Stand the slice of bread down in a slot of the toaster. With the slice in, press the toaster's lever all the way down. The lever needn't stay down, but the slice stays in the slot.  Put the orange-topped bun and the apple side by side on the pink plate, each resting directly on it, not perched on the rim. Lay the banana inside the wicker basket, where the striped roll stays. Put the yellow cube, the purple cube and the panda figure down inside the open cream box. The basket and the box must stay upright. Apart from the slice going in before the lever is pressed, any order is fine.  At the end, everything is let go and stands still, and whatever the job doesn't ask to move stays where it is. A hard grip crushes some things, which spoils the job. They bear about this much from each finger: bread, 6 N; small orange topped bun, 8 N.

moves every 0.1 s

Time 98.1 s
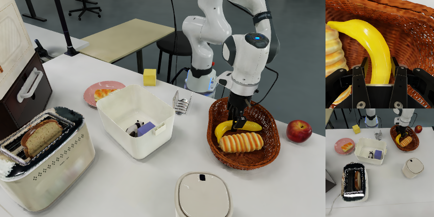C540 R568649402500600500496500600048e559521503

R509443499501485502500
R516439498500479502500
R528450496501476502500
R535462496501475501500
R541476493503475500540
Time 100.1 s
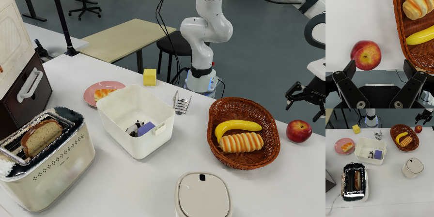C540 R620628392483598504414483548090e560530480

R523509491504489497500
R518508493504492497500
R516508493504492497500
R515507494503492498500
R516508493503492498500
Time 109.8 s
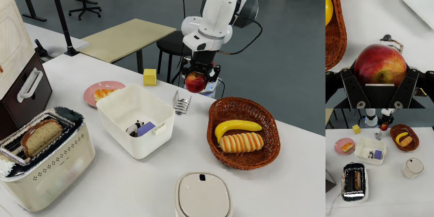C540 R530621428485599505404484523075e571521536

R454492522499495501490
R454492521499495501490
R455492521499495501490
R455492521499495501490
R455491521499496502490
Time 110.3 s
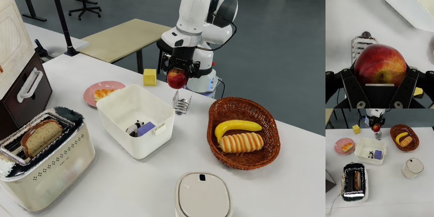C540 R514621434485599505403484521075e570521537

R455491521500496502490
R455491521500496501490
R455492521500495501490
R455492520500495501490
R455493519500495501490
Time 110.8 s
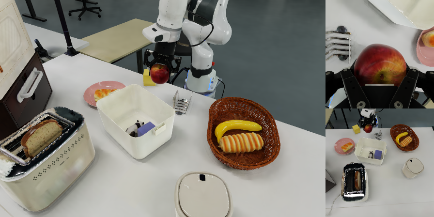C540 R496620443484599504403483518075e569521537

R454495518500495501490
R454495517500495500490
R453496516500496500490
R452496515501496500490
R451496514501496500490
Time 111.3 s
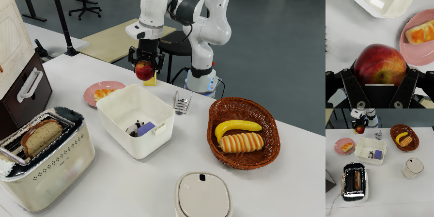C540 R480622451484599503403483516075e566520535

R450497513501495500490
R449498513501495500490
R449499513501496500490
R449501513501496500490
R449503513501496500490
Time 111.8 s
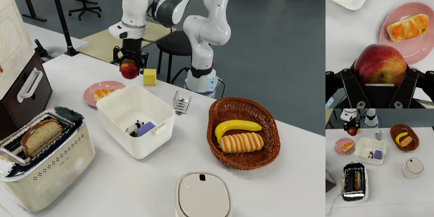C540 R463624457484599502402484514075e559519529

R449504513501495500490
R450508512501495501490
R450511511501495501490
R452514511501496500490
R455519509501496500490
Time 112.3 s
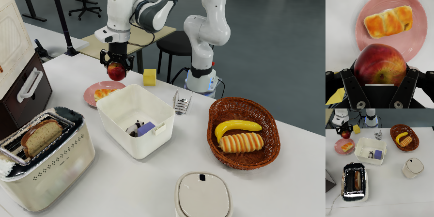C540 R449630463483599502402483512075e551518523

R458523507501496500490
R465520504500496500490
R472520501500496500490
R477517499499496499490
R483511497499497499490
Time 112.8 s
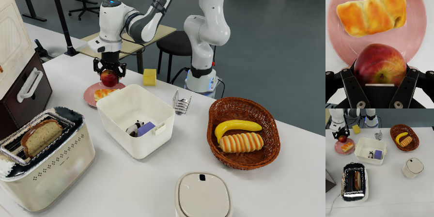C540 R439642467483598504402482509075e541520515

R485509496498497499490
R487506496
R489503496
R490502496
R491501496
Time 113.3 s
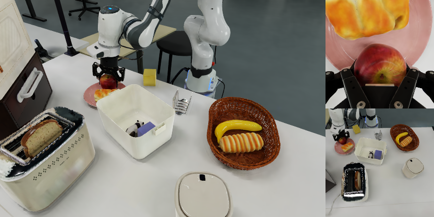C540 R437647467483598503402483508075e537521512

R491499496
R491498496
R491498496
R491497496
R492497496
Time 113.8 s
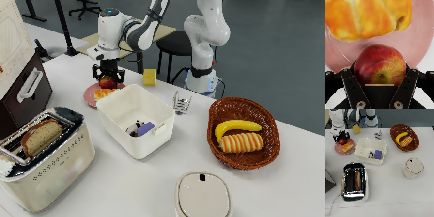C540 R437650467483598503402483508075e535521511

R492496496
R492497497
R493497497
R493498497
R493498497
R493498497
R493498497
R493498497
R494498497499499499515
